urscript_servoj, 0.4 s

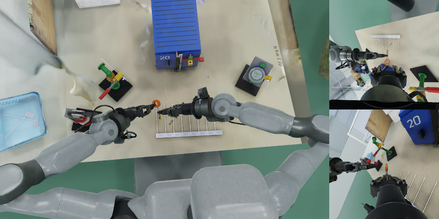R joints -4 39 -55 111 121 -26 12, 377 89 144, 10 82 -57, 40 -55 -73, 9. L joints 108 23 -49 -130 42 -6 12, 396 132 200, 40 -56 -72, 9 81 -58, 53. Camera 109 85 1492, 20 -1 -98, -8 -100 0
servoj([-0.0700, 0.6780, -0.9686, 1.9460, 2.1125, -0.4542, 0.2010]) # right
rq_move(231) # right
servoj([1.8784, 0.4007, -0.8552, -2.2603, 0.7407, -0.1044, 0.2041]) # left
rq_move(104) # left

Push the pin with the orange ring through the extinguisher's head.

rq_move(255) # right
servoj([1.8994, 0.4137, -0.8606, -2.2690, 0.7522, -0.0811, 0.2047]) # left
rq_move(102) # left
